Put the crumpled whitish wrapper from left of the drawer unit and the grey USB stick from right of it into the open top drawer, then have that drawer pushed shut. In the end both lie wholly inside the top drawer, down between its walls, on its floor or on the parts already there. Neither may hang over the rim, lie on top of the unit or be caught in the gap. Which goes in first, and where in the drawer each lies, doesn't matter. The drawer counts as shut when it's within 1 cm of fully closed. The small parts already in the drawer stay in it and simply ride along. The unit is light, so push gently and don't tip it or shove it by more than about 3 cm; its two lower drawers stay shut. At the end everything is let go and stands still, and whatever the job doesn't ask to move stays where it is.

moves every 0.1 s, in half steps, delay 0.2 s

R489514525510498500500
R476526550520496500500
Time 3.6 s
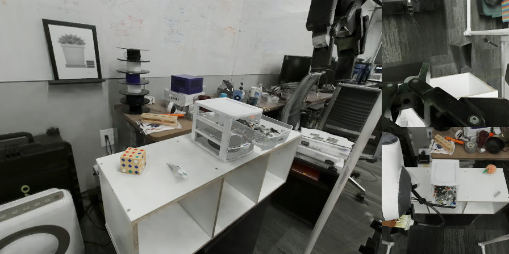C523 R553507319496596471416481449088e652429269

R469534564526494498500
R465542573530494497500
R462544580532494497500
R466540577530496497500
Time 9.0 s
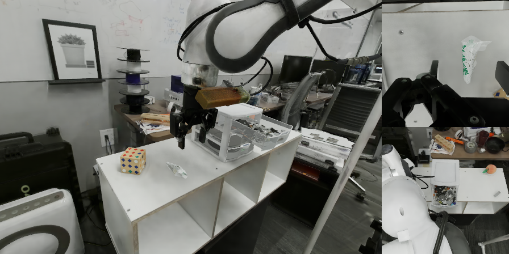C523 R503566365498600502419500441070e603452315

R478544511
R484538510499500496500
R485532507
R487526507
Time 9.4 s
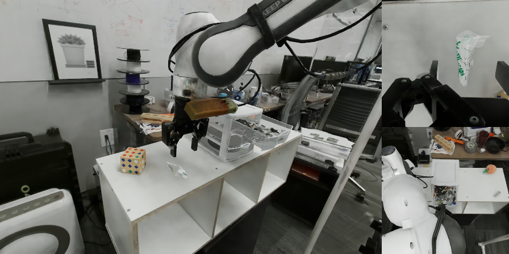C523 R500572366498600501419499442070e599457318

R491522504
R491520504
R493520504
R493520504502500498500
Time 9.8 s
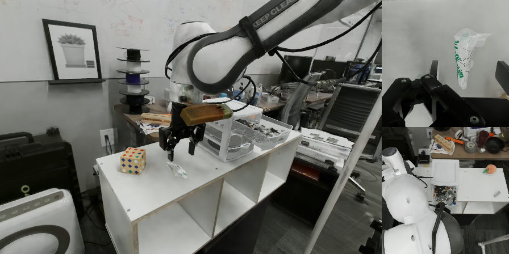C523 R498577367499600499418498442070e597461320

R495514505
R497510505
R497504503
hold
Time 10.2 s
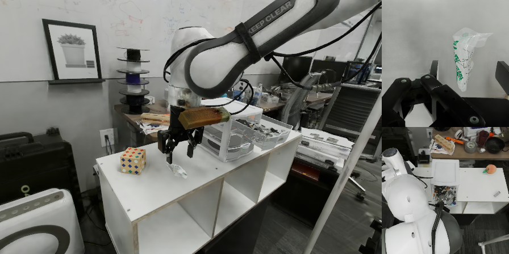C523 R497579367499600499418498442070e596462320

hold
hold
hold
hold
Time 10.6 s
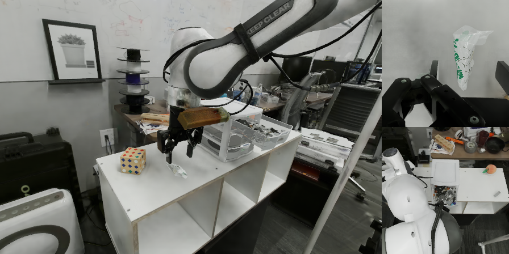C523 R497579368499600499418499442070e596463320

hold
hold
hold
hold
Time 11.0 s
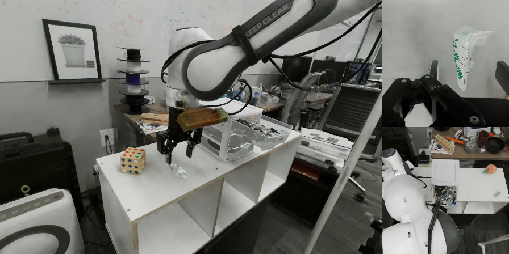C523 R497579368500600501419500442070e595463319

hold
hold
hold
R502516500
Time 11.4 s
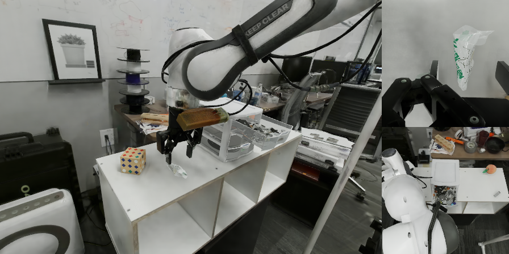C523 R497579368500600500418500443070e595463319

R502528500
R502536500
R498532502
R495528503
R493524504
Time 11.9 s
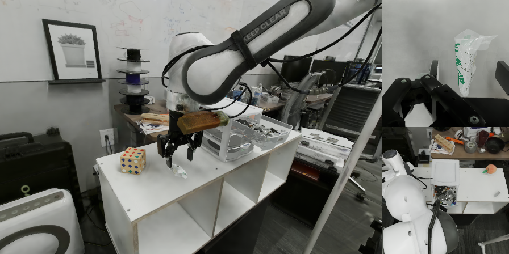C523 R498583367501600499418500443070e594464320

R493522506
R493522506
R493522506
R493516506
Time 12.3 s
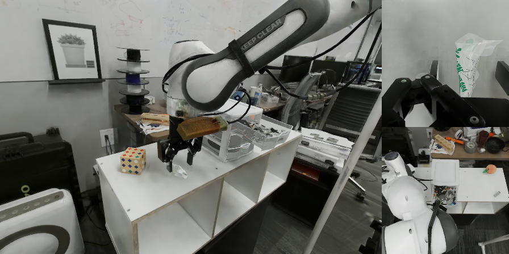C523 R498586367501600499418500443070e593466321

R493512506502498502488
R493506506502498502488
R493504506504498501480
R495504505504498501490
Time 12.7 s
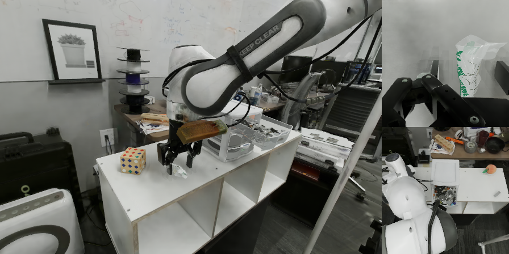C523 R498588367501600498418500443058e593467321

R495504505504498501481
R497504505502500502490
R499504504502500500479
R501504504502500500488
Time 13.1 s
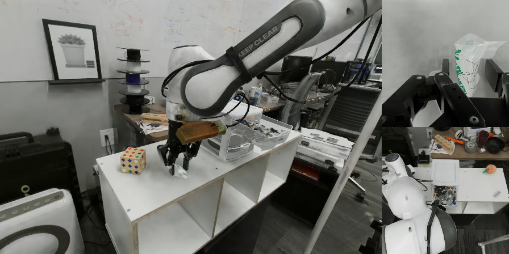C523 R497588367500600499418500443043e592467321

R501502504502500500463
R500502502500500500473
R500502500500500500474
R500502498500500500481
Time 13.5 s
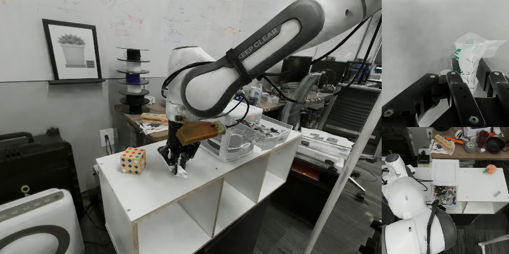C523 R497588368500600500418500442019e592467321

R500502498500500500481
R500502498500500500481
R500502498
R502502498
R502502498
R502502498
R502500498
R502500498
R502500498
R502500498
R505456495
R510412490498498498490
R542380487495496497490
R576358483490492494490
R608352480488490492490
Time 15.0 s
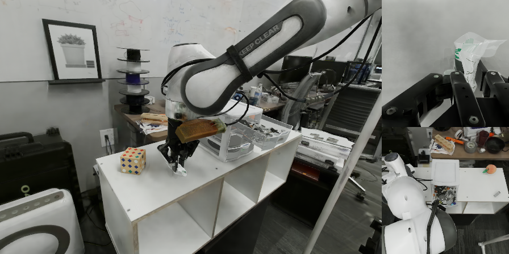C523 R496583368500600501418500442019e594464320

R598390478488490492490
R605398475488488492490
R610400468486486493490
R619388465484484493490
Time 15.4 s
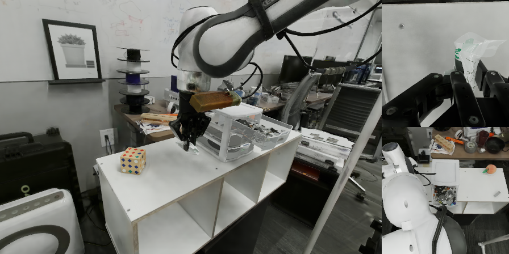C523 R505567369502600499419501441019e601455317

R628376469484484493490
R602402471487488495490
R602404471487486495490
R599422476487486495490
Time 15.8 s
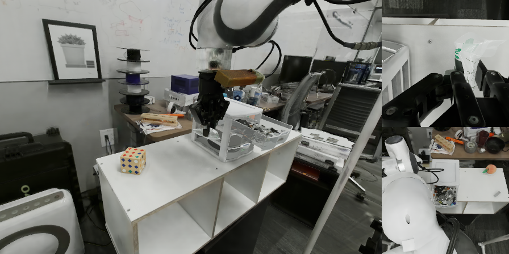C523 R519554369506600495422501437019e610446312

R602430481487486495490
R604434489487486497490
R581450486489488498490
R581462494489488498490
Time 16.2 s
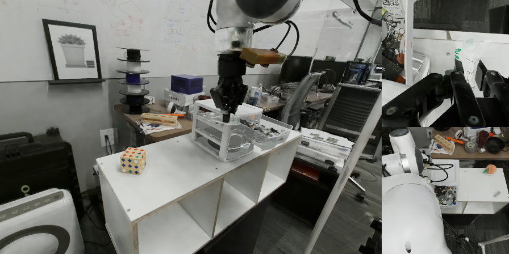C523 R531543369509599492425502434019e618440307

R586472501487488499490
R597476511487488497490
R579478507487490499490
R577488507487490499490
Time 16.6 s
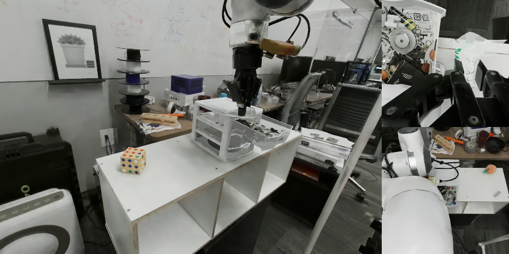C523 R542539372512599490427502431019e622437305

R577498507487490499490
R583506512487488499490
R560526511495490505490
R532540507502492510490
